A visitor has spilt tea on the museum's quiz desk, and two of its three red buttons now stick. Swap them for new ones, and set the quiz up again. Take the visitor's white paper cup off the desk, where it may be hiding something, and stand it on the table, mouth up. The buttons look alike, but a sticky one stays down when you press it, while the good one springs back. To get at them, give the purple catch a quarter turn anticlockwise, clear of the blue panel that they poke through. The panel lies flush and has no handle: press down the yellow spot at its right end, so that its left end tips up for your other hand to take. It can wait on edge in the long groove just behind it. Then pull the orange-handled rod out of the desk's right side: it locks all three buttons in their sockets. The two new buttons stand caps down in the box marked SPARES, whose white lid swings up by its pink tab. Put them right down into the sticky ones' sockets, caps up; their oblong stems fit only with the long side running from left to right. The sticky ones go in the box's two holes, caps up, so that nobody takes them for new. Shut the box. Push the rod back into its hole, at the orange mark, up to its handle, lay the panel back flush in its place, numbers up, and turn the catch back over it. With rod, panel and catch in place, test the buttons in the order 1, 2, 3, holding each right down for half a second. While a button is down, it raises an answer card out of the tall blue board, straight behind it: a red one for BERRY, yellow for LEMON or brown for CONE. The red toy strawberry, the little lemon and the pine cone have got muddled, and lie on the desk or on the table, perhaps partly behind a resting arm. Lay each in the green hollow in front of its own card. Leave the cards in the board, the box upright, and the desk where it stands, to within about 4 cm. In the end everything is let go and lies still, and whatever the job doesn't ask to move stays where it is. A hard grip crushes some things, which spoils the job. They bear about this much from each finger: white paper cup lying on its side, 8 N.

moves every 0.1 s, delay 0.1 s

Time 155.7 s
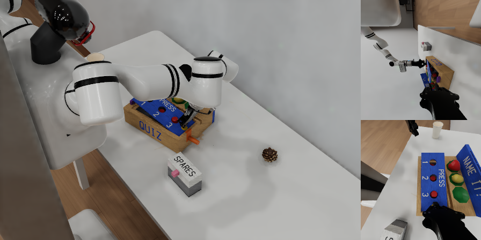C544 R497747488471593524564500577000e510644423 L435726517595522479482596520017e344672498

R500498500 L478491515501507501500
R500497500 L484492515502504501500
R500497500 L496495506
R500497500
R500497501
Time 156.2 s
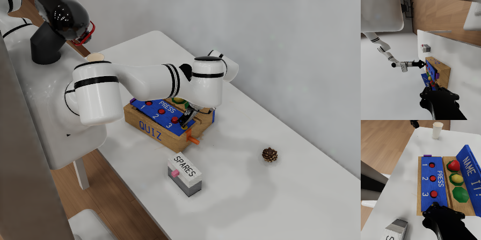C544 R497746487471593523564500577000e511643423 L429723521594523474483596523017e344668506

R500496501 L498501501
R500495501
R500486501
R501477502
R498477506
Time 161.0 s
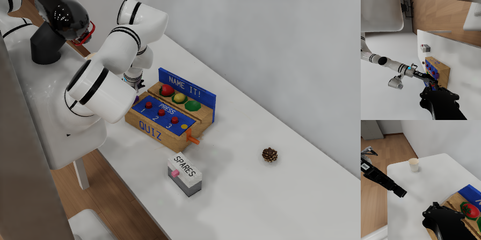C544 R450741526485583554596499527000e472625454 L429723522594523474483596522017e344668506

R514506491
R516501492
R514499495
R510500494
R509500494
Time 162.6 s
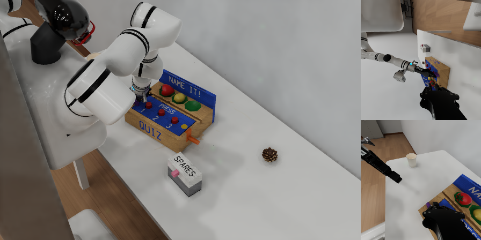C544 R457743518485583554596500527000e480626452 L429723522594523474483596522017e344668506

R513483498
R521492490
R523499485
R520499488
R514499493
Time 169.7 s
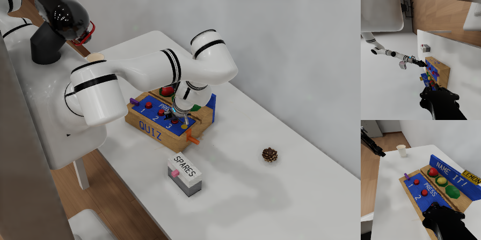C544 R490744494485583554596500527000e512629425 L429723522594523474483596522017e344668506

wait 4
R500501500
R500502500
R500502500
R500502499
R500502498
R500502498
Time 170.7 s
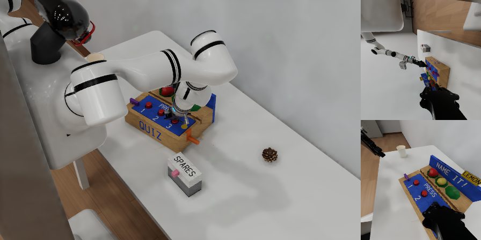C544 R490744495485582555596499527000e512629425 L429723522594523474483596522017e344668506

R500502498
R500502497
R500502497
R500502497
R500502498
R500502498
R500502497
R500502497
R500490497499500500540
R500477497499500500540
R503479504502505498540
R507489510506510495523
R500493515509512493510
R496493517510514493500
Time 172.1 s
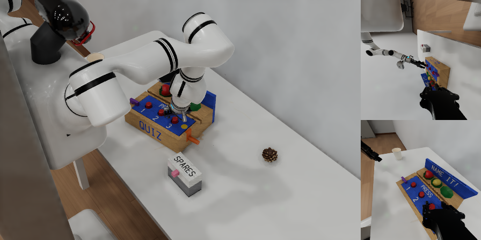C544 R492739495494581559598495517049e507622431 L429723522594523474483596522017e344668506

R496493516510515493500
R497495514509515494500
R498495513508516496500e478519517
R498494514508517497500e481519513
R499493515505518501500
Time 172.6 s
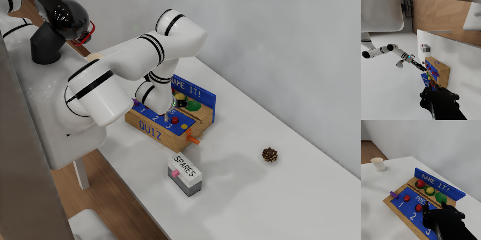C544 R492736503520570569598485487051e493627445 L429723522594523474483596522017e344668506

R499492516502518504500
R500486519499516506500
R498486517495515509500
R499484518493513511500
R501482518492511511500
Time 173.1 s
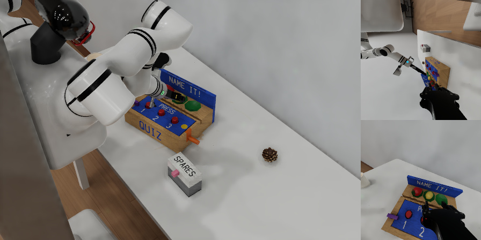C544 R490733509531576558591494459051e485623449 L429723522594523474483596522017e344668506

R501483516493509509500
R499484515495508508500
R499489510498505505500
R500493507
R502497502
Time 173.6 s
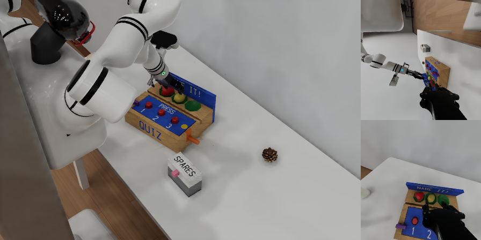C544 R490728514527585546586501449051e479612451 L429723522594523474483596522017e344668506

R502498501
R502498501
R502498501
R501498501
R501498501
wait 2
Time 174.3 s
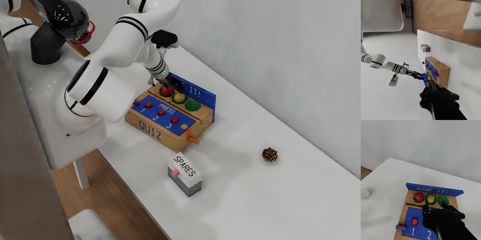C544 R490727514527585546586501449051e479612451 L429723522594523474483596522017e344668506

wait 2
R502510503
R505520507
R504527507
R502526505
R500517502
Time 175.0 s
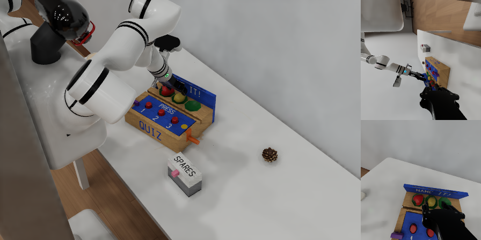C544 R493733518528584546586500449051e479618452 L429723522594523474483596522017e344668506

R500514502
R501513505
R501514504
R500510501
R500508500
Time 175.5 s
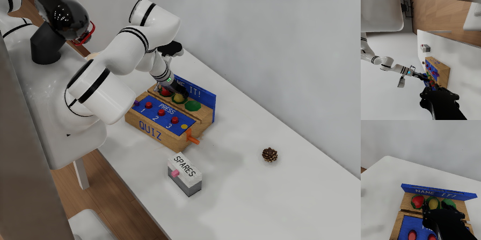C544 R494739520527584546586500449051e479625452 L429723522594523474483596522017e344668506

R500508502
R500509502
R500509501
R501509501
R500507501
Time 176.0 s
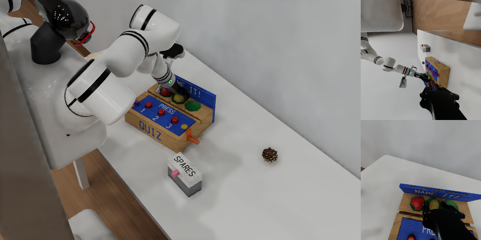C544 R495742522527584546586500449051e479628452 L429723522594523474483596522017e344668506

R499505499
R498503499
R498502499
R498502499
R498502499
R499502499
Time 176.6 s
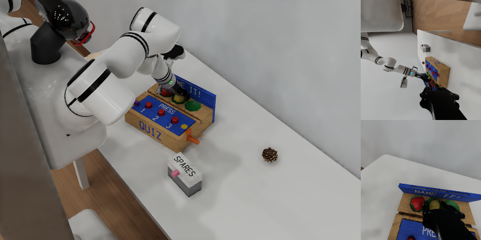C544 R495743522527585546586500449051e479630452 L429723522594523474483596522017e344668506

hold
hold
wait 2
R500500500500500500460
R500500500500500500460
R500500500500500500461
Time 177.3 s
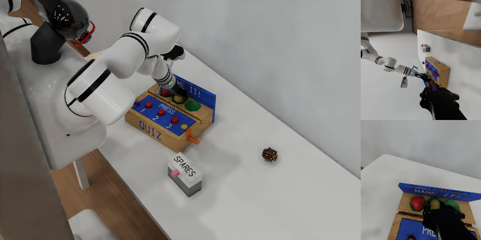C544 R495743522527585546586500448036e479630452 L429723522594523474483596522017e344668506

R500500500500500500468
R500500500500500500468
R500500500500500500468
R498486498
R496472497
R504462492500498499490
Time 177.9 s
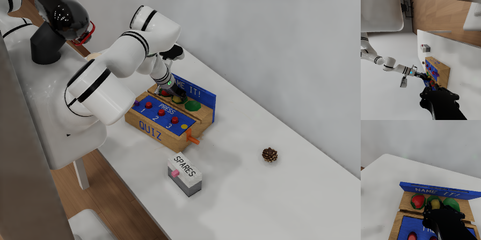C544 R493741520526585545586501448032e479627452 L429723522594523474483596522017e344668506

R512461486
R522473480
R527485478
R524494480
R518505489
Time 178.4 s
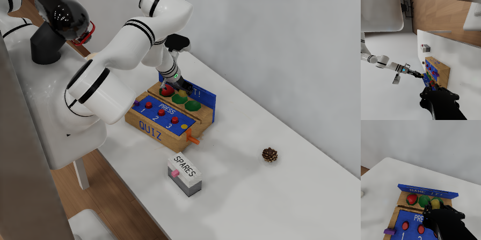C544 R500730512526585546587500450032e486614448 L429723522594523474483596522017e344668506

R515514496500500499490
R510519499
R504519501500499500490
R502516502
R502510500
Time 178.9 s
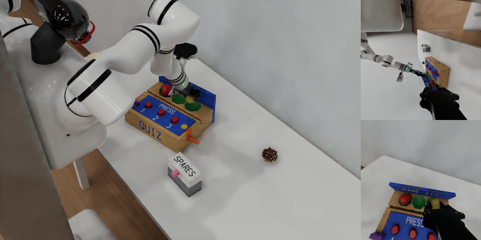C544 R505736511526585546587500451032e490619446 L429723522594523474483596522017e344668506

R502508500
R502507501
R502508501
R501508502
R502508501
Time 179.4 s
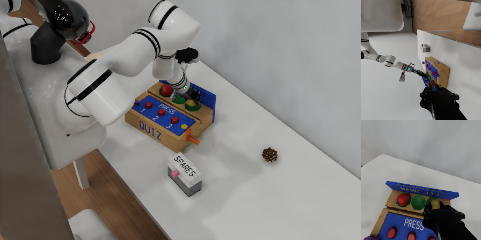C544 R506740512526585547587500451032e490623447 L429723522594523474483596522017e344668506

R501508501
R501505500
R500502499
hold
hold
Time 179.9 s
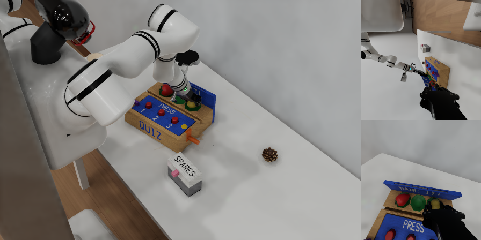C544 R506742512526585546587500451032e490625447 L429723522594523474483596522017e344668506

hold
hold
R501500500500500500514
R501500500500500500511
R501499500500500500509
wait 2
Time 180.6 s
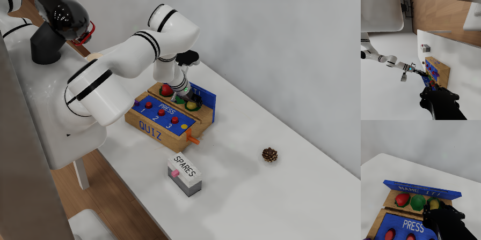C544 R506742512526585546587500451042e490625447 L429723522594523474483596522017e344668506

hold
R497488497500500502500
R494475494501501503500
R493465495503502503500
R493463495503503503500
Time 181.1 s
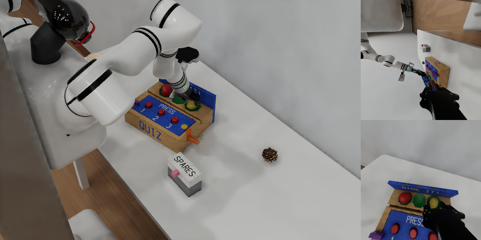C544 R504737510523585547587503450042e491620446 L429723522594523474483596522017e344668506

R484473505502503503500
R475484516502502502500
R473492518502500502500
R473497516501500502500
R476498516501501502500
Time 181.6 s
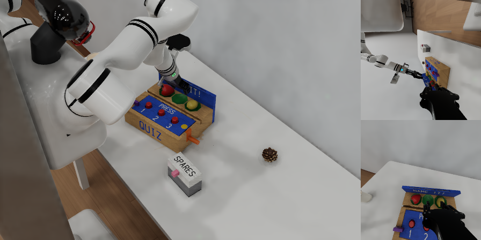C544 R494727514521585548584509447042e488612446 L429723522594523474483596522017e344668506

R475499515
R480500511501501501500
R486500508
R489500506
R491500506
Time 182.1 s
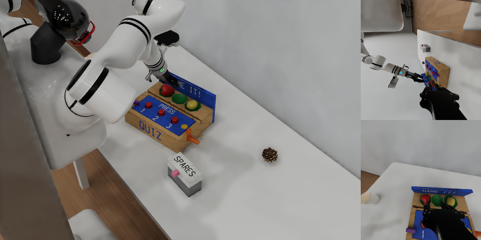C544 R485727519520585549583512445042e481613450 L429723522594523474483596522017e344668506

R490500506500500501500
R492500505e499503501
R493499505
R494501503
R494501503500501501500
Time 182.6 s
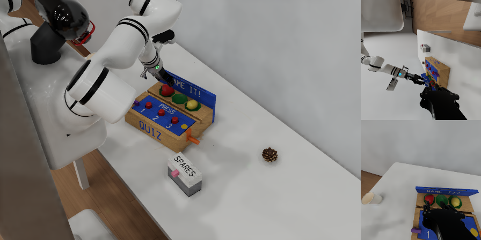C544 R482726522519585549583513445042e480614451 L429723522594523474483596522017e344668506

R494500503
R497500502
hold
hold
hold
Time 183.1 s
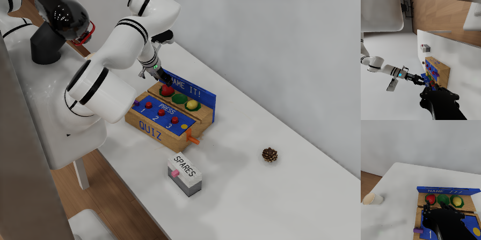C544 R480727523519585549582514445042e479615451 L429723522594523474483596522017e344668506

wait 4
R502509504500500500519
R504519508500500500519
R504525508500500500513
R502524507
R500516504
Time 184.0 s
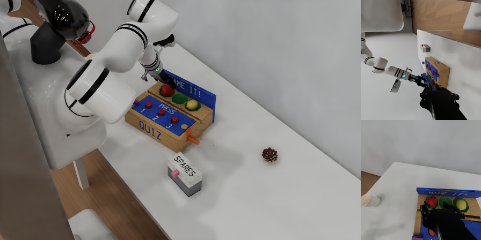C544 R482732527519584550583513446061e478621452 L429723522594523474483596522017e344668506

R501514503
R502513504
R502513504
R500509502
R500507502
